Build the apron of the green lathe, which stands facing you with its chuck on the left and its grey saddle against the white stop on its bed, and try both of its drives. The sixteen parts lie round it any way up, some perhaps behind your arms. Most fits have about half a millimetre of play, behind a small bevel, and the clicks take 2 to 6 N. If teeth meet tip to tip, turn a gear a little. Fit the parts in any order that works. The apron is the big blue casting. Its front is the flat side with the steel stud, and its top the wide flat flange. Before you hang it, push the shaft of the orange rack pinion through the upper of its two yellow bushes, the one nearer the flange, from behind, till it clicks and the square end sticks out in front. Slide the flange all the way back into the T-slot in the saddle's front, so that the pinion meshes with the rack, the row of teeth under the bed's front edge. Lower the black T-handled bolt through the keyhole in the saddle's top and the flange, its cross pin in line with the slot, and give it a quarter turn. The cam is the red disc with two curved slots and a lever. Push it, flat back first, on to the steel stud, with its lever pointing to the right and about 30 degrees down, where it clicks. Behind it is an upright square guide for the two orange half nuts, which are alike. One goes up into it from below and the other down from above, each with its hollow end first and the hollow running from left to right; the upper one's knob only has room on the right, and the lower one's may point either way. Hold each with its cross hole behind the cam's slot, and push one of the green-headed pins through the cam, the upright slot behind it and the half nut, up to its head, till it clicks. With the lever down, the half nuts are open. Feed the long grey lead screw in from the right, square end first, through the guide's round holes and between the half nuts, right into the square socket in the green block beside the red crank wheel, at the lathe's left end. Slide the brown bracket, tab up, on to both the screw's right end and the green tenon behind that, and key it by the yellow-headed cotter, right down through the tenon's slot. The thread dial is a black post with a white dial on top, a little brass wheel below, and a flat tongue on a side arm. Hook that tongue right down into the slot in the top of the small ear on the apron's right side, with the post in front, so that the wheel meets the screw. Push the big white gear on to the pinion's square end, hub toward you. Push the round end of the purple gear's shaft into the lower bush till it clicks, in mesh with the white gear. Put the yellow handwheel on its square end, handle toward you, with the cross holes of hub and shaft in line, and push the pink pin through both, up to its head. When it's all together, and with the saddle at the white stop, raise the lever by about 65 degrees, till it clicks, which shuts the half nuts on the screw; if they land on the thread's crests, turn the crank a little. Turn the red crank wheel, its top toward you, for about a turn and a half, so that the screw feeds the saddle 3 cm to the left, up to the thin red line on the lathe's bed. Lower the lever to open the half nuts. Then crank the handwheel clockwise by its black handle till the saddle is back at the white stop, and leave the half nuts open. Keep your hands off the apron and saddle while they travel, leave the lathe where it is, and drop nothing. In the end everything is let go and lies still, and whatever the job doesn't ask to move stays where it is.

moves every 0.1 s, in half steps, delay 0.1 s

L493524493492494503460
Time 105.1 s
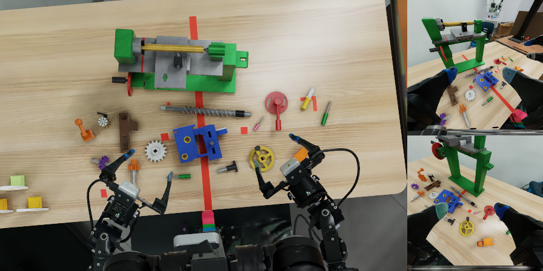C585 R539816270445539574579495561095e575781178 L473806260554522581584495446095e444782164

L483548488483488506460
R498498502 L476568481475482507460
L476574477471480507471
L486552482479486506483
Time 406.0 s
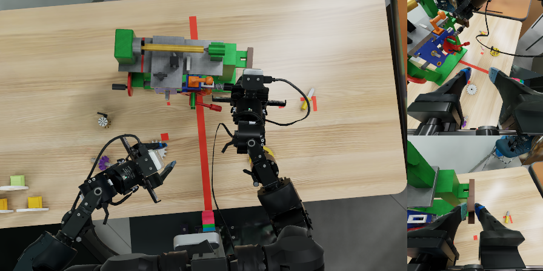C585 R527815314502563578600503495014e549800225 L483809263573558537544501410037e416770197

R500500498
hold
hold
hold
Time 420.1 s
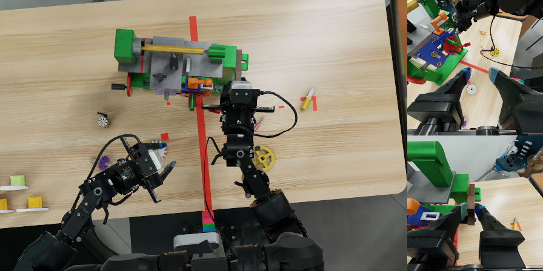C585 R520814313499547588600505498014e547801219 L483809263573558537544501410037e416770197

R472498497500492504490
R472498497500492504490
R472500495500490504490
R472500495500492504490
R472500495500492504490
R472498497500492504519
R472498497500492504519
R476500496500492502514
R490500497
R490500499
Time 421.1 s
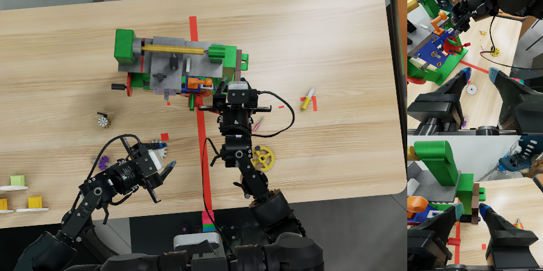C585 R518814312496548588600506501032e547802218 L483809263573558537544501410037e416770197

R492500499
R490500497
R493488471
R496474445
R502478446499486490500
R510490463498476480500
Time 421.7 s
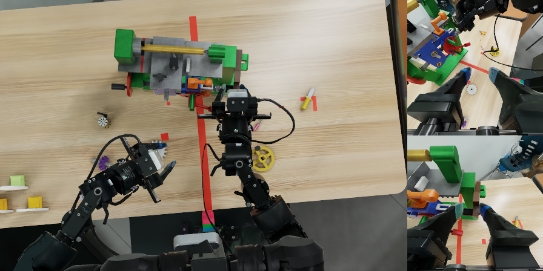C585 R515811306492548587600506506032e549802215 L483809263573558537544501410037e416770197

R534498483499478470500
R533500491499478470500
R531502495501478472500e542490498
R533502495501478472500e540488498
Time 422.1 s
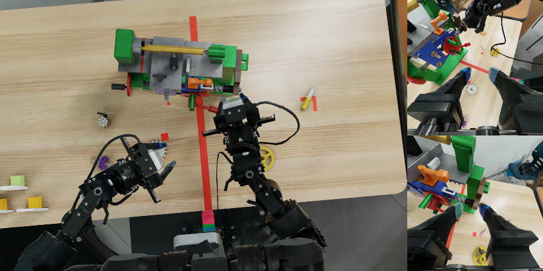C585 R516811300481553583595488529032e559800214 L483809263573558537544501410037e416770197

R535502496501478472500
R536500498501478470500
R534500498501478470500
R532500499501480472500
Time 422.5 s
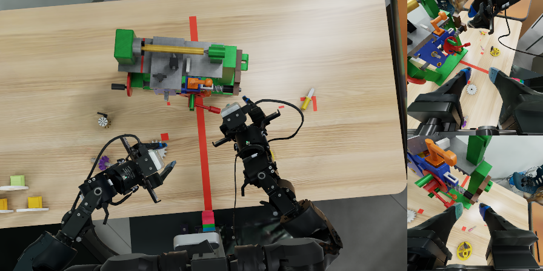C585 R519813297476558577585475546032e566797214 L483809263573558537544501410037e416770197

R532498499501478472500
R532498499501478470500
R536502502503478470500
R534506503503478470500
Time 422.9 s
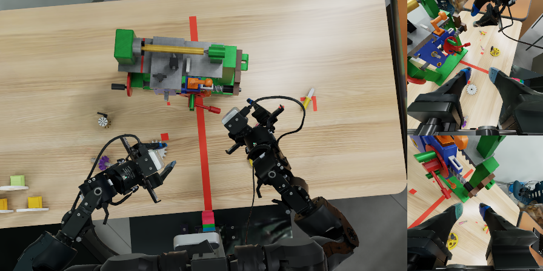C585 R522815295472565570566460563032e574792216 L483809263573558537544501410037e416770197

R540514504503480468500
R542518506503482468500
R545526509503482466500
R545526511503482466500
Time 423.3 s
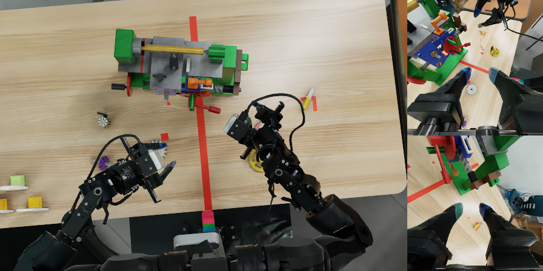C585 R527819293473571565544449574032e580788218 L483809263573558537544501410037e416770197

R545528511503482466500
R545526511503482466500
R545528511503482466500
R545526511503482468500
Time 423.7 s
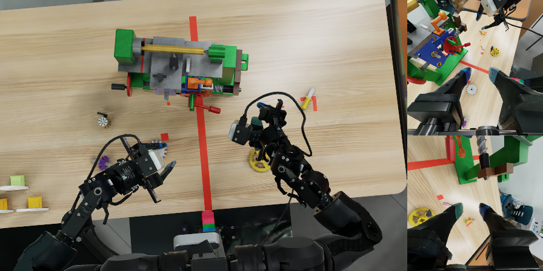C585 R532826292479576561519442579032e583784219 L483809263573558537544501410037e416770197

R545526509503480468500
R547526511503480466500
R545526511503482466500
R543526510503482466500
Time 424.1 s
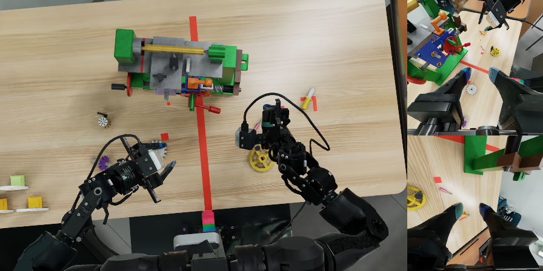C585 R538832292485581557493441581032e585781222 L483809263573558537544501410037e416770197

R543526510503480468500e514472522
R545526511503480468500e514470522
R549522513505478466500
R543522510505478466500
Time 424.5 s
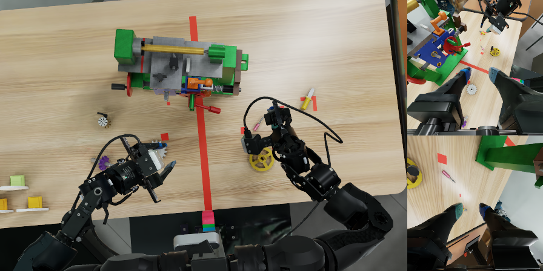C585 R544838291492583555471445579032e587778224 L483809263573558537544501410037e416770197

R543524508503480466500
R543526510503480468500
R541524510503478468500
R539524510503478468500e500486520
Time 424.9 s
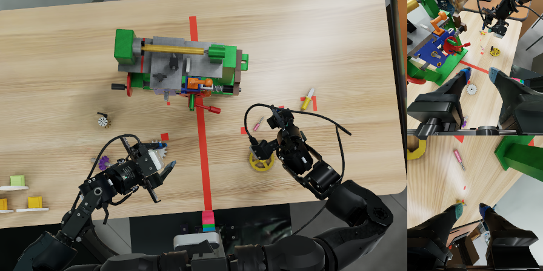C585 R551844290502584554447455572032e587776227 L483809263573558537544501410037e416770197

R537524510503478470500e498490520
R537524512503476468500
R539524510503478468500
R531524509503478472500
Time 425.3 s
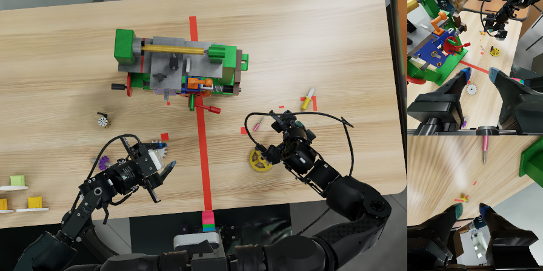C585 R558850290511583555428469562032e586775229 L483809263573558537544501410037e416770197

R523514510504486482500
R519510510504488484500e495512493
R517508512504486484500e495514491
R519514506501488486500
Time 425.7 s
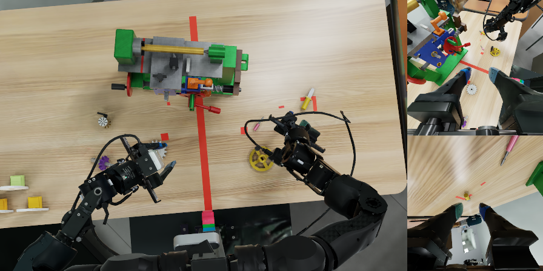C585 R562854291517581557416481551032e585776230 L483809263573558537544501410037e416770197

R519510506503492488500
R515508508503492488500
R511506509503490490500
R513506507503490490500e497512492
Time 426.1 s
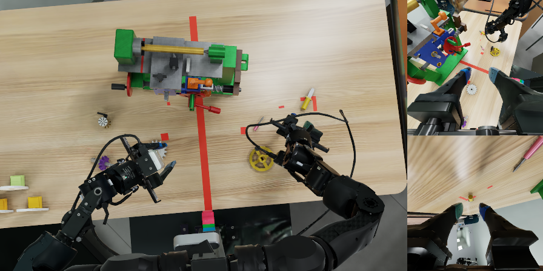C585 R565857290520580556413488547032e584778230 L483809263573558537544501410037e416770197

R515506510503490488500e495512489
R511504507503496494500
R507502507
R505496509
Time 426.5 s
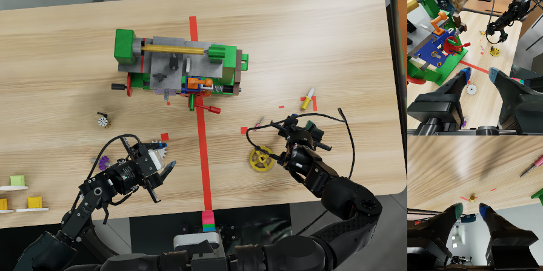C585 R566858290521579558410493543032e583779229 L483809263573558537544501410037e416770197

R503496508
R503496508
R503496508
R503498506
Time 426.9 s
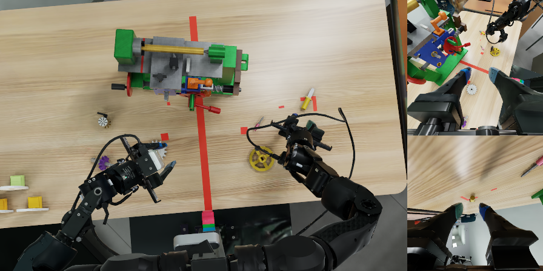C585 R566858290521578558410493543032e583779229 L483809263573558537544501410037e416770197

R504498502
hold
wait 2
R505512515
R507520527
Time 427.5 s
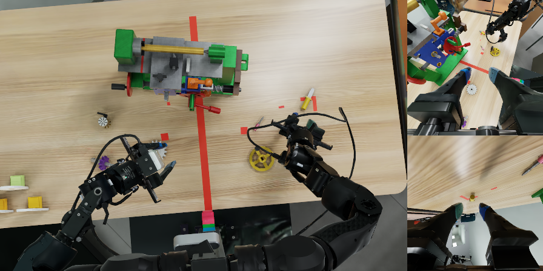C585 R567858291521578559410492542032e583779229 L483809263573558537544501410037e416770197

R509524529498502500500
R504510519
R505510513
R505514513
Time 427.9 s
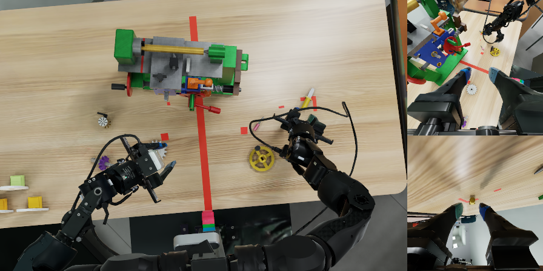C585 R568862295521579558410492543032e580782232 L483809263573558537544501410037e416770197

R503514514
R503512512
R501506508
R501508506
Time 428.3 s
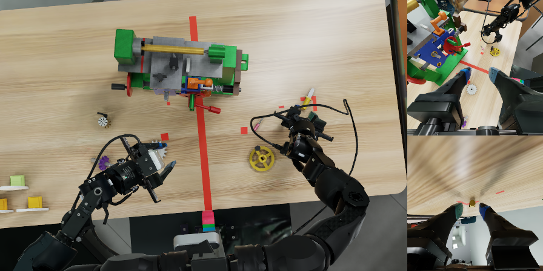C585 R569865297521579558410492544032e577783233 L483809263573558537544501410037e416770197

R499510510
R501512510
R501506508
R502504502500500500468
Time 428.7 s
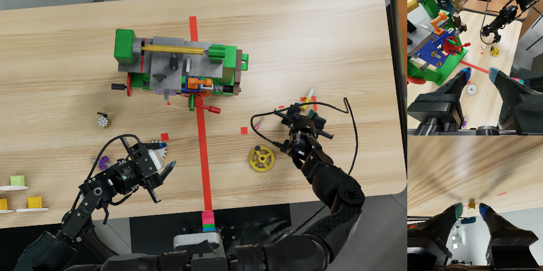C585 R570866299521578558410492543032e576784234 L483809263573558537544501410037e416770197

R498502500500500500468
R496502500500500500481
R496502500500500500488
R496502500500500500488
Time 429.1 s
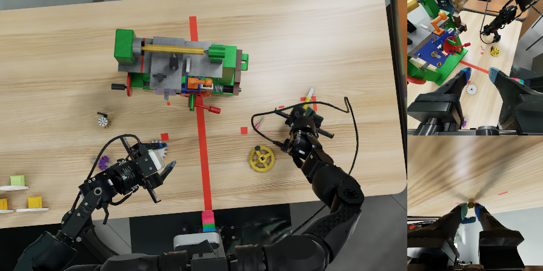C585 R570866299521578558410492543013e576784235 L483809263573558537544501410037e416770197

R498500500500500500488
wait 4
R498470500500504504490
R496440500499508506490
R491434507505516515490
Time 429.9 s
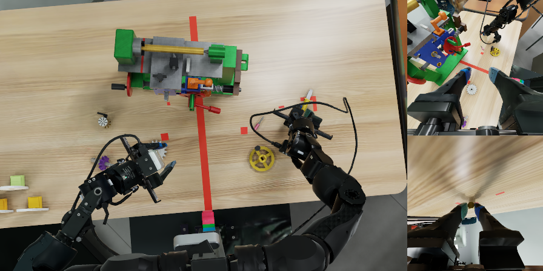C585 R569864298522580556411492545013e577783234 L483809263573558537544501410037e416770197

R482446514510524523490
R477458512509528525490
R481462508508530523490
R483462508510530523490
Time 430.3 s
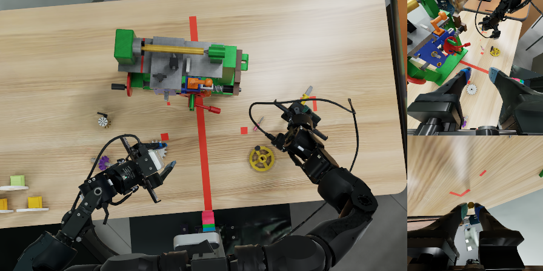C585 R564853300519581556425476561013e581781232 L483809263573558537544501410037e416770197

R483460510509530525490
R481462510507530525490
R479460512509530525490
R477460512509530525490e500500500
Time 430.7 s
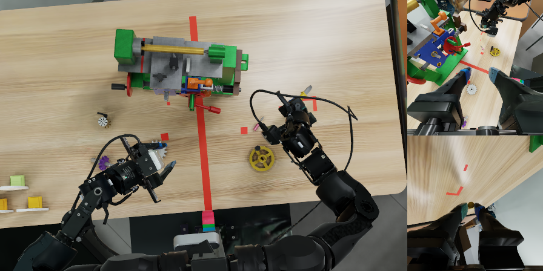C585 R560847301518581556442463573013e581782230 L483809263573558537544501410037e416770197

R475462509507530525490e500498504
R479460512510528523490
R482456516512530523490
R477458512509530525490
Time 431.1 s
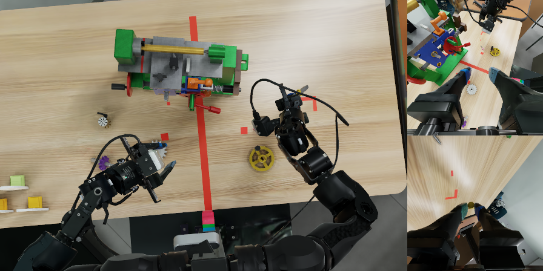C585 R555839303516581556470449581013e580783229 L483809263573558537544501410037e416770197

R477462510507530525490e495502506
R479462512509530525490e499496510
R480458514512528523490
R485458512510530523490
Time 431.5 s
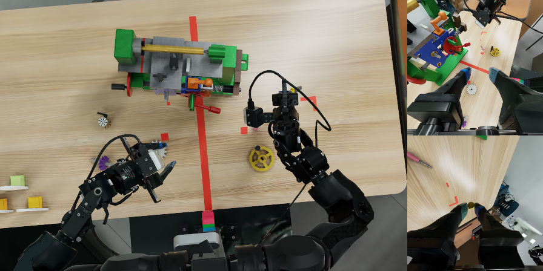C585 R550834304513582556496444582013e578785230 L483809263573558537544501410037e416770197

R478458514509530525490
R478462514507530525490e493500513
R478464514507530527490e494496517
R482460518509530525490
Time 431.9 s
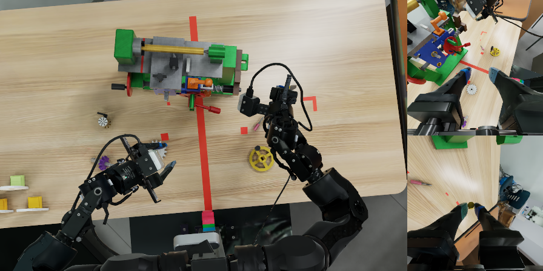C585 R545828306510582557521442579013e575786231 L483809263573558537544501410037e416770197

R482462520509532525490
R478464522507530527490
R480464520507530527490
R484464520507532527490
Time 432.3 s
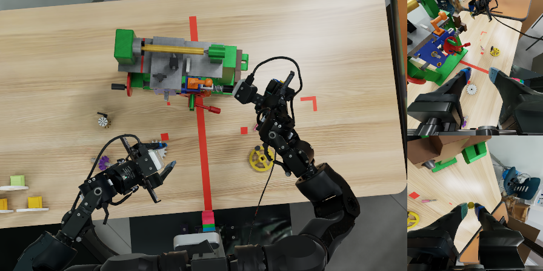C585 R540820310508581559550446568013e570788234 L483809263573558537544501410037e416770197

R482468518505530527490
R480468520505530527490
R484468520505532527490
R482468518505532527490
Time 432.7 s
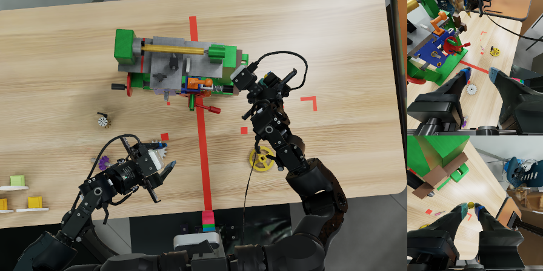C585 R536814313505580560572455553013e564790237 L483809263573558537544501410037e416770197

R484468518505532527490
R482468518505530527490
R484468518505532527490e478494520
R484468518505532527490e478492522
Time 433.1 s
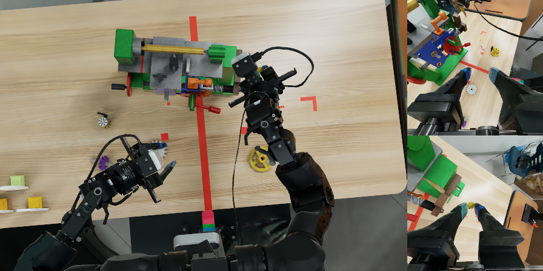C585 R532808317503579562589469535013e558790240 L483809263573558537544501410037e416770197

R484468518506530525490
R480470518505530527490
R484470518505532527490
R484470516503532526490
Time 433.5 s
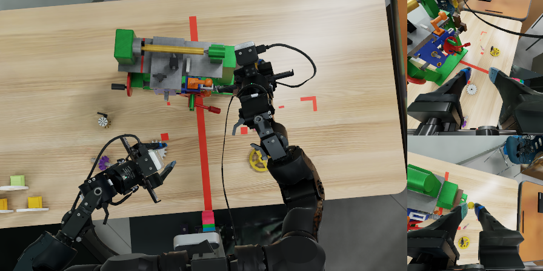C585 R528802320502577564598485515013e552789243 L483809263573558537544501410037e416770197

R482470516503530526490
R486476517506526523490
R491486513504522519490
R495494508501514512490e495494508
